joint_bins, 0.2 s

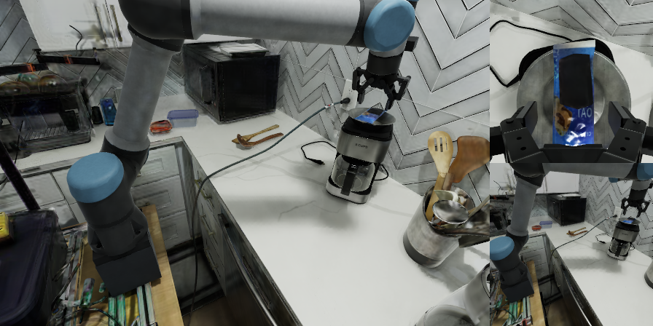R joints -205 -64 68 -108 -76 -43, 745 -136 327, 31 12 -94, 34 -94 -1, 66. Camera 98 -566 570, 39 73 -56, 89 -46 1

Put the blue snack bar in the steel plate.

127 126 125 133 128 127 197
